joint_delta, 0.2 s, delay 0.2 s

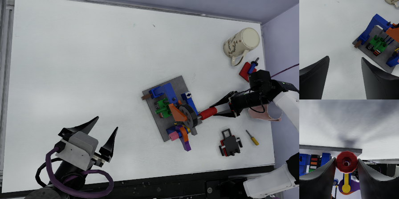R joints -8 123 86 -68 -28 54, 334 -247 38, -15 50 -85, -92 -39 -6, 35. L joints -6 45 40 -8 23 -6, 286 205 248, 85 -49 -20, -46 -87 19, 53. Camera 297 199 700, 12 -23 -97, -2 -97 23

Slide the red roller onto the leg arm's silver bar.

R512480485517503514465 L500500500500500500501
